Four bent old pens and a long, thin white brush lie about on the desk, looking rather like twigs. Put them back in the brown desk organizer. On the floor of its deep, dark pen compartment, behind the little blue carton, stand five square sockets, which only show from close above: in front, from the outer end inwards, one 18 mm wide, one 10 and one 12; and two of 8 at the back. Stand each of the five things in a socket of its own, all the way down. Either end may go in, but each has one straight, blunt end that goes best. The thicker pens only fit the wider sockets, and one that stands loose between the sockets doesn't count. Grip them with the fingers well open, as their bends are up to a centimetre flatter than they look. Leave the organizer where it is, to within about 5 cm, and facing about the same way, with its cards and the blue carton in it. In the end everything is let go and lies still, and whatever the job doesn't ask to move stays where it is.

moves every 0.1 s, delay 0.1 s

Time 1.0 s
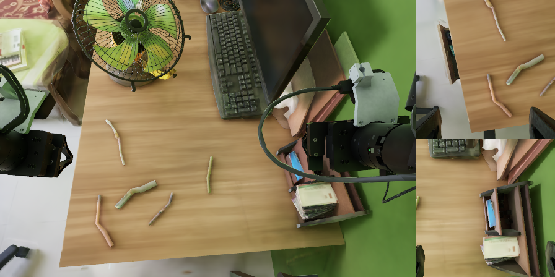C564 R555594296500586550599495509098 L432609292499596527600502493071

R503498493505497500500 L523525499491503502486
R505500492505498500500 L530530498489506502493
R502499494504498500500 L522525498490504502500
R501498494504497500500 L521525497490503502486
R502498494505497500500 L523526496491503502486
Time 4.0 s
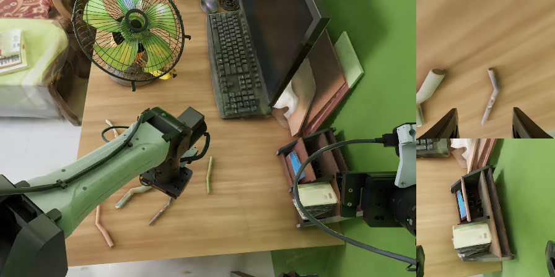C564 R569596282511577562599486500098 L479656289489598485589503455044

R496500500 L501501493496499502500
R496499500 L500500493496499501500
R496499500 L500499493496499501500
R497499500 L500499493496499501500
R498500500 L499499493496499502500
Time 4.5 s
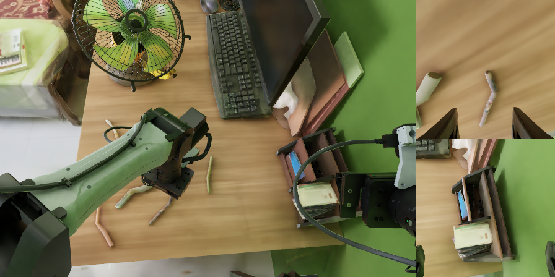C564 R568596282511577563599486500098 L479656289489598485589503455044

L499500493496500502500
L498500494497500502500
L498500496
L498499498
hold
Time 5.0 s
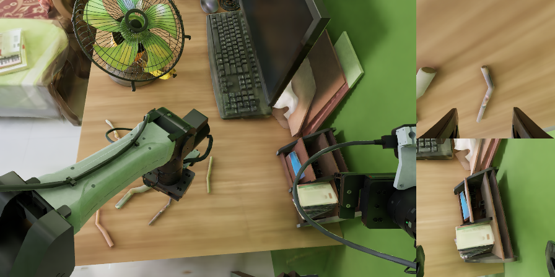C564 R568596282509577564599487501098 L480656287488597481589503455044

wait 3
L500503500
L499506500
L499509499
L499511499
L499513498
L499513499501501499482
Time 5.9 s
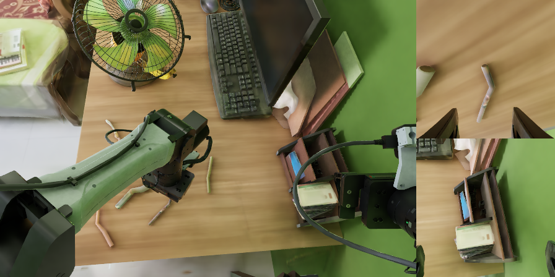C564 R568596282509577564599487501098 L479657287487597481589503455044

L499514499501501499482
L500514500501502499490
L501513501
L501513501
L500514500
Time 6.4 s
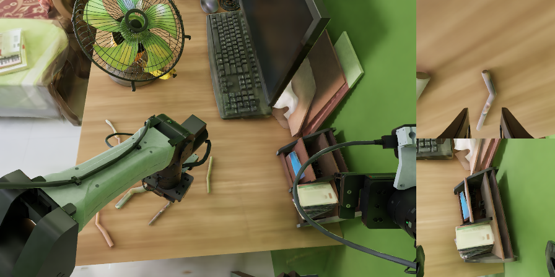C564 R568596282509577564599487501098 L479660286488597481589503455026

L500516499
L500516500
L500516500
L500513500
L500512500
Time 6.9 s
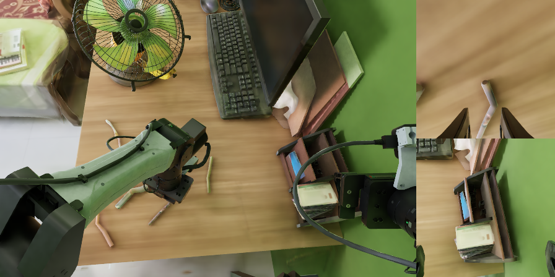C564 R568596282509577564599487501098 L479664286488597481589503455026

L500511500
L500511500
L500511500
L500511499
L499510499
